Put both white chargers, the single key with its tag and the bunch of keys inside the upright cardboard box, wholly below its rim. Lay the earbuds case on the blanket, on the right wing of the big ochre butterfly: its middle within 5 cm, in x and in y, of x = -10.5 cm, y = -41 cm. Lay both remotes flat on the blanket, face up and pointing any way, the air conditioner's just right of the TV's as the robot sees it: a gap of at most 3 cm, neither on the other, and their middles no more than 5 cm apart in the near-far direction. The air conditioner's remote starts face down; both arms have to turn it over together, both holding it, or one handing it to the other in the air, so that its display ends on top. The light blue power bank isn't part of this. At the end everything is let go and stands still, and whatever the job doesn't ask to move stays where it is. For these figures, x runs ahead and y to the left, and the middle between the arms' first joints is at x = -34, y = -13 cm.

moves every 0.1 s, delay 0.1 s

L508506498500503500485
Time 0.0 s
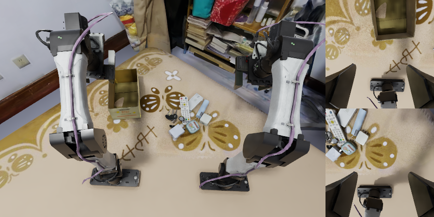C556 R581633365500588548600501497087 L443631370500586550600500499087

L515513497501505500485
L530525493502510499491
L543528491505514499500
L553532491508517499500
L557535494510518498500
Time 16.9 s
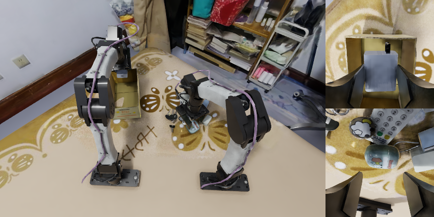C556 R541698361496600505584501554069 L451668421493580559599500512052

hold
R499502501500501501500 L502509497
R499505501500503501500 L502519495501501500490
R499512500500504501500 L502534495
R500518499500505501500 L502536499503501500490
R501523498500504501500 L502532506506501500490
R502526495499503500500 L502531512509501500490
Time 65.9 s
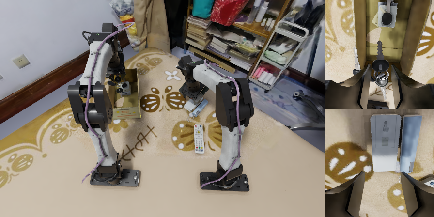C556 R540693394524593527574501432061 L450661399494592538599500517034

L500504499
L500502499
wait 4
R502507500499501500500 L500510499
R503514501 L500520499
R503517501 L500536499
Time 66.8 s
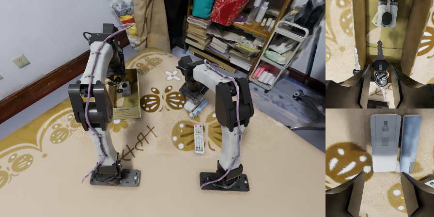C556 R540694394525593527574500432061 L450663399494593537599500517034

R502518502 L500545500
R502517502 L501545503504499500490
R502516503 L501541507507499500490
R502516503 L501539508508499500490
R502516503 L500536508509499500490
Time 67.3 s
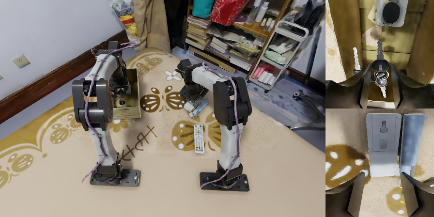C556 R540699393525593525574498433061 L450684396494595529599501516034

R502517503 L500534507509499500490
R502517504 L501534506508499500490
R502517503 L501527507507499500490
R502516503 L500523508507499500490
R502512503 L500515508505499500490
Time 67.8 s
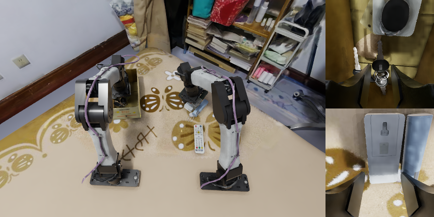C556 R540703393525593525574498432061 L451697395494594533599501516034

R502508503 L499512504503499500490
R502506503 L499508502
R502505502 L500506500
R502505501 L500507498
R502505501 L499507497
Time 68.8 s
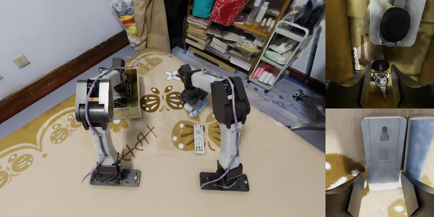C556 R541706394525593526573499432061 L451701397494593537599500517034

hold
hold
R500499499500500500525 L500500499500500500514
R500499500500500500525 L500500499500500500511
R500499499500500500515 L500500499500500500509
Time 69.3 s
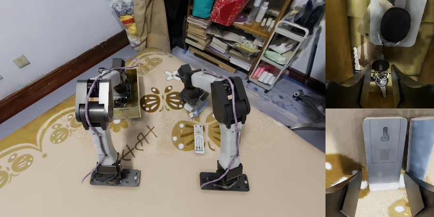C556 R540706394525593526573500432079 L451701397494593537599500517039

hold
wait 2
R501499499
R502499498
R502499498
R502498498
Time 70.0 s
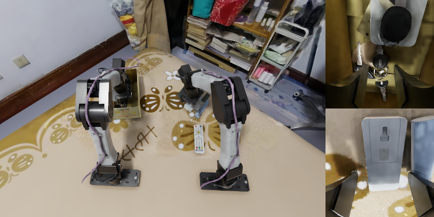C556 R541706394525593526573500432086 L451701397494593536599500517044

R502498498
R502498498
R502498498
R502498498
R502498498
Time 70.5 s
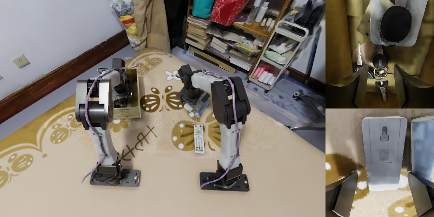C556 R541706394525593527573500432086 L451701397494593536599500517044

R502498498
R502498498
R502498499
R501498499
R501498499
R501498499
R501498500
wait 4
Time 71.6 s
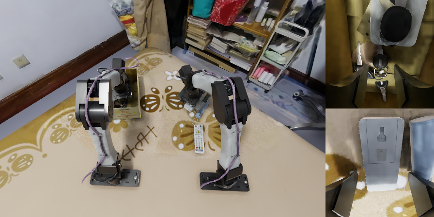C556 R541706393525593526573500432086 L451701397494593536599500517044

hold
R499498501
R499498501
R499498502
R499498502
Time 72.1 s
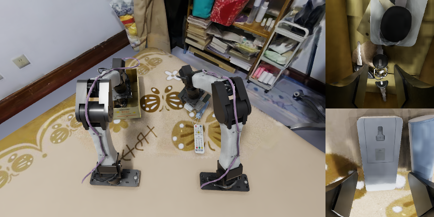C556 R541706393525593526573499432086 L451701397494593536599500517044

R499498502
R498498503501500500484
R497498504501500500484
R497498504501500500460
R497498505501500500460
R497499505502500500460
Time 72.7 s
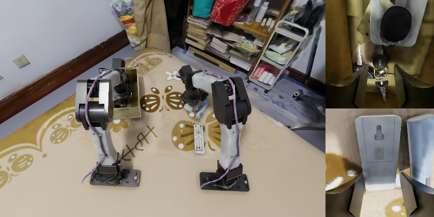C556 R542706392525593525573499432058 L451701397494593536599500517044

R496499506502500500460
R496499506502500500460
R497499506502500500460
R498489505 L500489500
R500480502501501501490 L500478500
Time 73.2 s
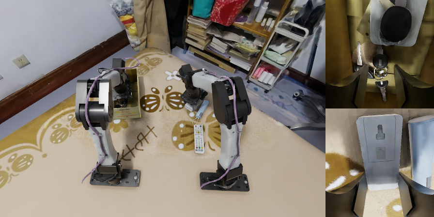C556 R541705393525593526573499432050 L451701397494593536599500517044

R498464498504499507490 L500456500
R495451492507497514490 L499437502
R491449484512493524490 L502421501500500498500
R491457478515491531490 L505418494498501497500
R488470476516488535490 L519426484494503488540
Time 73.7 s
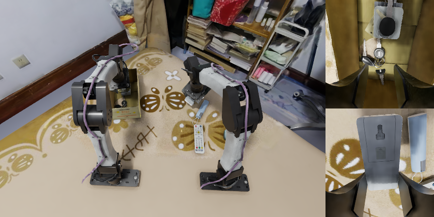C556 R540689391512593536573516434050 L451681401494591542599499517044

R480474485519487538490 L532435477491506479540
R474470491522485540490 L547458473489508470527
R472464493525484541490 L556476472488510463505
R471458494527484542490 L563495472487511459500
R472454492528483542490 L566497477489512456500
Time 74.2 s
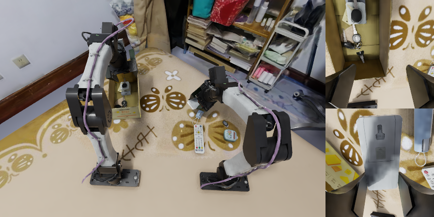C556 R540681380473581552562556446050 L463658398521589541596473509086

R472451491529483542490 L568498480491512455500
R473447489529483542490 L568494484494511454500
R474447488529483540490 L567487489498510454500
R477446487528484538490 L569481492500511453500
R480448487527485534490 L565478495502511455500
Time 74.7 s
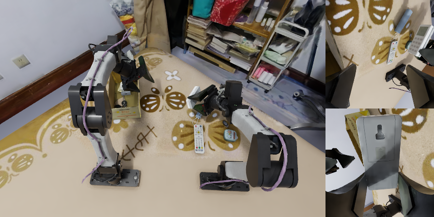C556 R535671376438545564533589469050 L486662389566571525572431507086

R484449485525486530490 L560477496502510456500
R487453486524487524490 L550476498503509461500
R490460485521488520490 L541474499504508466500
R493472487515490514490 L533472501505507471500
R495480488512492508490 L528474500505506474500
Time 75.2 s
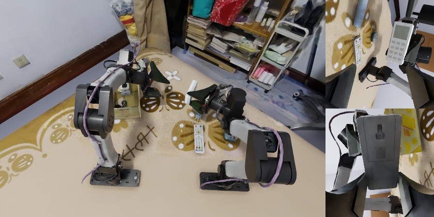C556 R530659373424511564505599489050 L506661386591538517537407507086

R497485489509494504490 L524476500505506477500
R498492490507495503490 L521478500505506480500
R498496490505496502490 L519479500505506482500
R498497490505496501490 L518483499504506483500
R498498492504496501490 L516490499502506484500
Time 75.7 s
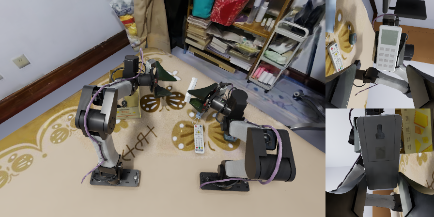C556 R530655372422503562500600495050 L515656385598515515514401504086

R499497496505498500490 L515497500501506486500
R500497498504499500490 L509500501500505490500
L505499500501504494500
L501500500502503497500
L500505500
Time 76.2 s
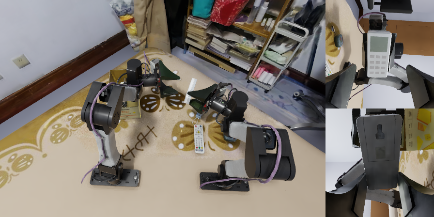C556 R529654370420501560500600499050 L519653384599501512501400502086

L500508501
L500509501
L501510502
L500507502
L500503501
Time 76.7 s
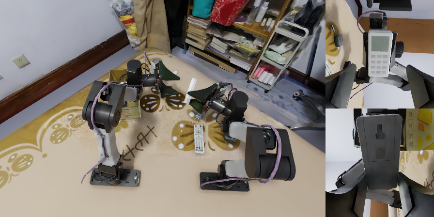C556 R529654370420500560500600499050 L519654384599500510500400502086

hold
hold
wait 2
L508499500503501501500
L516498498506503502500
L525498496506503502500
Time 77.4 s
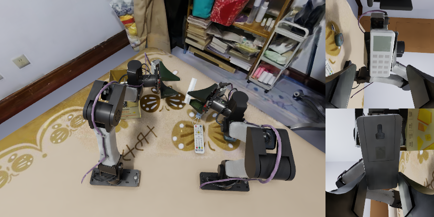C556 R529654370420500560500600499050 L520654384600501509500400501086

L530499495505502502500
L527502497
L524502501501496501500
L521502505500495501500
L519501506500494501500
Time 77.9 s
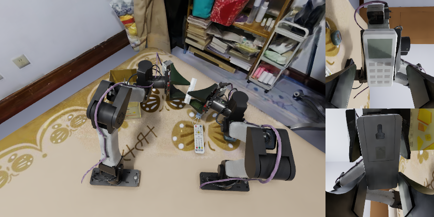C556 R529654370420500560500600499050 L530654378600501501501400496086

L513501508500494501500
L508500510500494501500
L504500511500495501500
L502500510500495501500
L502500509500495501460
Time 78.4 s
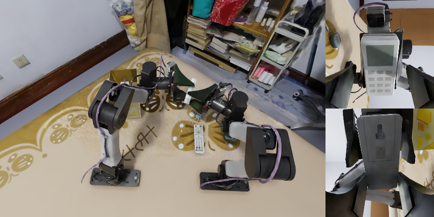C556 R529655370420501560500600499050 L534654378600501502501400496086

L502500509500496501460
L502499508500496501460
L502498506501497500460
L501499505500497500460
L500499505500498500460
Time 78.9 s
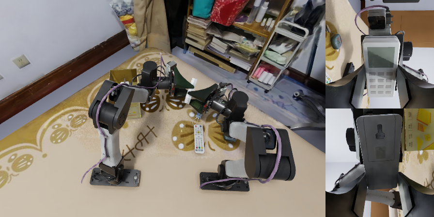C556 R530655371420501560500600498050 L534655379600502504502400496049

L501499505
L500499504
L500498504
L500498503
L500498503
L500498503
L500498502
L500498502
L500498502
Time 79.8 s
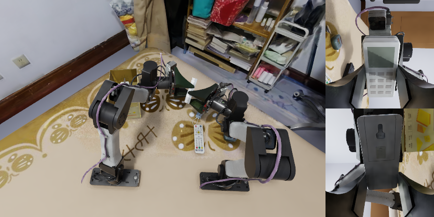C556 R530655371421501561500600499050 L535655379600503504503400497049

L500498501
hold
hold
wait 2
R499500499500499500523
R499500499500499500523
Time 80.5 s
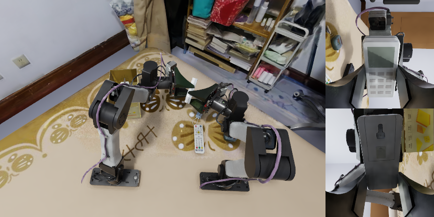C556 R530655371421501561500600499050 L535655379600503505503400497049

R499500499500499500520
L499501493500504500490
L499502489500505500490
L499502489500505500490
L499502491500505500490
R512500499 L498502491500504500490
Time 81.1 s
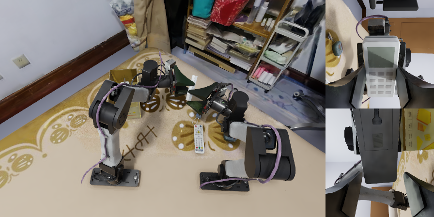C556 R530655370420501560500600499071 L535654382599502510503400496049

R523501495 L498502492499504500490
R537502490499501498500 L499503494
R544502485498500495500 L499503495
R536500483499498493500 L499503497
R526499483499496491500 L499503499
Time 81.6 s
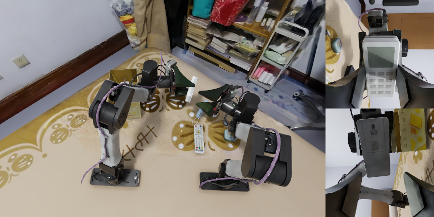C556 R540656370423503564501600496071 L535654380600502506502400495049

R518498488499495491500
R517498489498496491500
R515500489497498490500 L500504499500499504490
R514501488496498490500 L500507497501498507490
R514500487496498489500 L505513492501497514490
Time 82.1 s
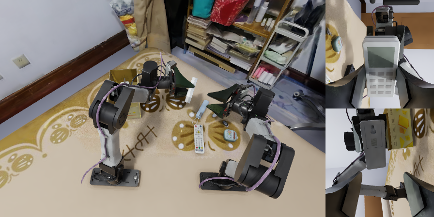C556 R551656367424514563513599494071 L535655380600503505504400496049

R515501487495499488500 L510514489503495520490
R520503486493500485500 L517518484506494527490
R525507485491501482500 L522523482507493533490
R537507482488502475500 L522529482508492539490
R544508479486502469500 L520536480508490544490
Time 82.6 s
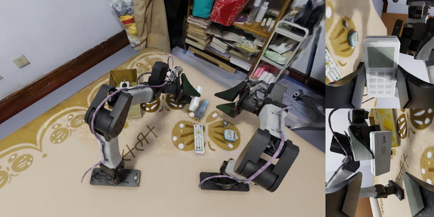C556 R561655366430531564532594489071 L542663373596528508529404494049

R551509475483502464500 L517539480508490547490
R553510471481502461500 L513538480509489548490
R556511469479503460500 L510538483510489548490
R559511469479504459500 L508544485509488550490
R563510470479505459500 L505553486507487552490
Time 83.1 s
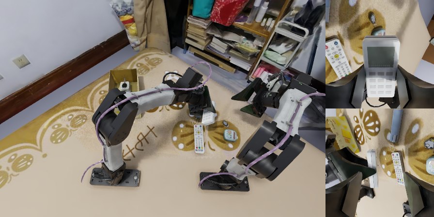C556 R582656363459567561569567473071 L556673360571569517571430488049

R566508471479505458500 L501553485507486553490
R565506473480506460500 L497546485507486551490
R564503475481506461500 L493538486508487548490
R553501479484505468500 L484528490507488541490
R544498484488504474500 L476522493506490535490
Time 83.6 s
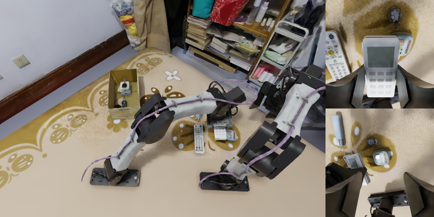C556 R603659355499589545588522458071 L570690351527592527596475490049

R532495491493502481500 L468512498505492526490
R522493496497501487500 L468505502504494520490
R515492499499501491500 L471501504504496515490
R512492500500500493500 L478500505503497512490
R510492501501500495500 L482501505503498510490
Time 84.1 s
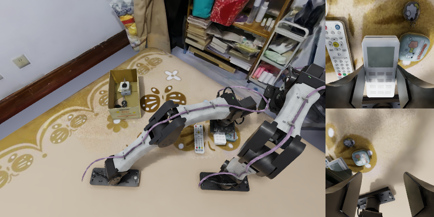C556 R610660351513592537589505455071 L568694348509595531600492495049

R509492501501500495500 L483502505503499509490
R507493502501500496500 L484502503502499508490
R505495501 L487503502501499507490
R503497500 L491502501500500505490
L495501500
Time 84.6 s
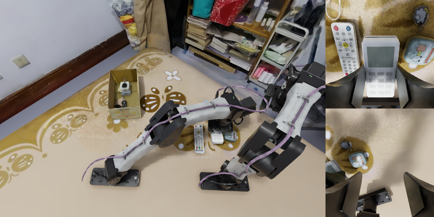C556 R612658352517591537589501455071 L564694349502594533600499497049

L497500500
hold
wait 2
L501507501
L501515501
L502525501
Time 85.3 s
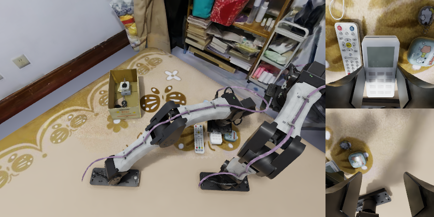C556 R613658352518591537590501455071 L563695349500594533600501497049

L503532502
L506529503
L507527503501501497490
L508519504501501497490
L507514503
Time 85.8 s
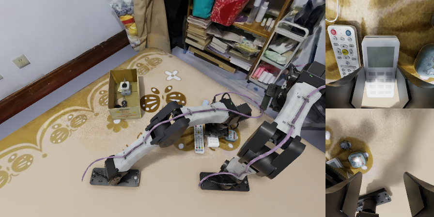C556 R613658352518591537590501455071 L562702349498595533600503497049

L505510503
L504508502
L503508501500501499514
L501507501500501499511
L500506500500500500509
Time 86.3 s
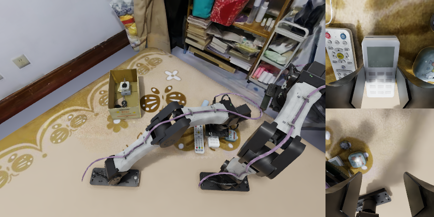C556 R613658352518591537590501455071 L563705349500594533600501496054

L500503500
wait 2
L500490500
L500479500
L495458501
L488440500
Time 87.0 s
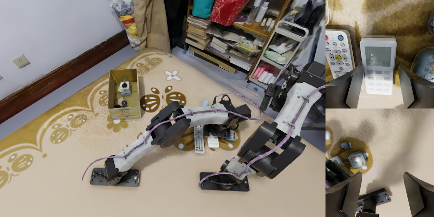C556 R613658352518591537590501455071 L564704350501594534600500496059

L466433499501501501511
L448428498502501501511
L429430498503502500507
L423437499505502499500
L421448501505503499500
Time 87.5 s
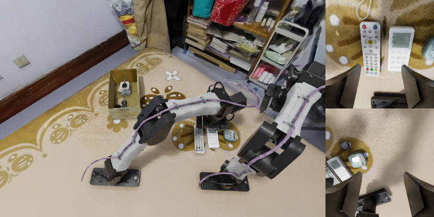C556 R613658352518591537590501455071 L553688350500594534600502496070

L426456503506503498500
L430459503507504497500
L430460503508504496500
L430459503508505496500
L429460503508505496500
